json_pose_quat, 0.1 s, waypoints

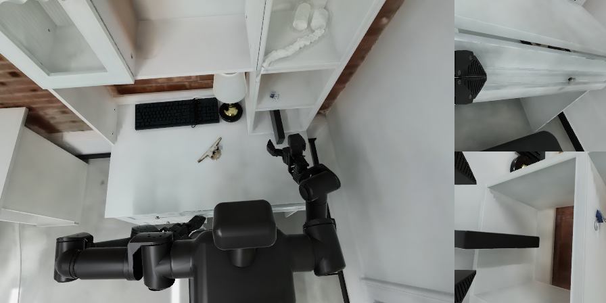R 483 -236 131, 81 12 -57, 14 -99 -1, 108. L 170 158 -67, 48 -64 -60, -78 0 -63, 0. Camera 15 25 1199, 37 -1 -93, -7 -100 -2
{"right": {"position": [0.483, -0.236, 0.131], "rotation": [0.038, -0.885, -0.061, -0.460], "gripper": 0.108}, "left": {"position": [0.170, 0.158, -0.067], "rotation": [0.007, 0.545, -0.709, 0.449], "gripper": 0.000}}

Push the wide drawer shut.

{"left": {"position": [0.188, 0.159, -0.067], "rotation": [0.001, 0.543, -0.708, 0.452], "gripper": 0.001}}
